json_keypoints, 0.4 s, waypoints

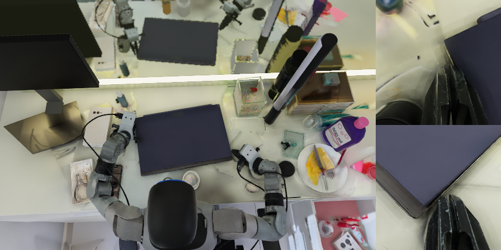R 265 -214 12, 56 66 -50, 78 -63 4, 0. L 388 191 11, 67 -13 -73, -28 -95 -9, 0. Camera -11 -30 1036, 36 -1 -93, -3 -100 -1
{"right": {"points": [197.5, -293.3, 71.6, 257.3, -207.8, 11.6, 272.8, -220.4, 12.4]}, "left": {"points": [308.0, 206.0, 98.9, 385.0, 181.0, 9.9, 390.7, 200.1, 11.7]}}

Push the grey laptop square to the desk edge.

{"right": {"points": [178.6, -275.6, 70.9, 230.6, -183.3, 13.7, 247.0, -194.6, 13.8]}, "left": {"points": [324.3, 186.7, 98.6, 397.1, 144.7, 12.4, 405.3, 162.9, 12.7]}}
